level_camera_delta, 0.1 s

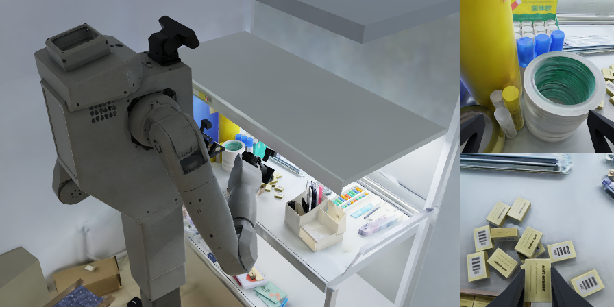R 157 1241 1639, 45 73 52, 75 1 -66, 22. L -59 1180 1790, 76 39 52, 57 -1 -82, 89. Camera 1308, 0 56 83, 100 0 0

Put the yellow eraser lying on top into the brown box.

R461502495500498501494 L500500500500500500499
